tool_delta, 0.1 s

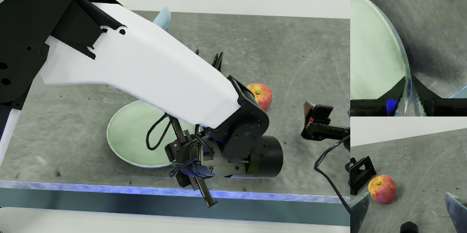R 292 346 374, -8 25 97, 98 20 3, 88. L 10 445 325, -31 80 52, 41 60 -68, 5. Camera 474, 2 70 71, 100 -2 0

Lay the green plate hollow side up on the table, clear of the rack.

R500500500 L500506505498499501495
